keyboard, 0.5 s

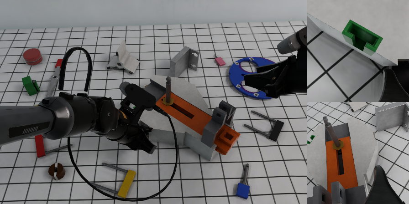R 198 401 394, -64 53 55, 73 19 66, 41. L -43 551 352, 32 87 38, 76 1 -65, 24. Camera 581, -2 77 63, 100 2 0

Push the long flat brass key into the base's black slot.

R> x1 L> d1 w1 z12
